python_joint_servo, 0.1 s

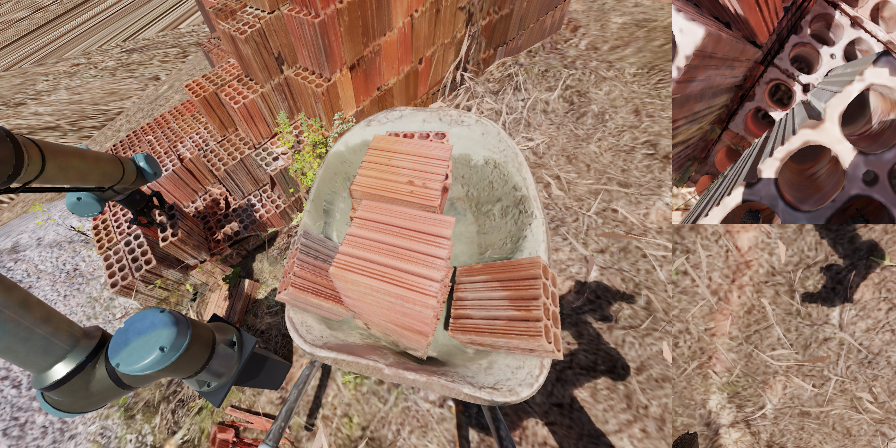R joints 45 -126 110 -96 -70 -40, 383 -558 806, 49 2 -87, -1 100 1, 88. L joints 139 -69 115 -139 -89 130, 251 993 407, 2 5 -100, 99 17 3, 42. Camera 119 46 1041, 41 42 -81, 45 -87 -22
right.servo_j([0.794, -2.201, 1.925, -1.675, -1.215, -0.707])
right.gripper.move(0.088)
left.servo_j([2.422, -1.204, 2.000, -2.418, -1.559, 2.262])
left.gripper.move(0.042)

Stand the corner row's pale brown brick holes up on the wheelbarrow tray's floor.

left.servo_j([2.421, -1.195, 2.004, -2.429, -1.559, 2.263])
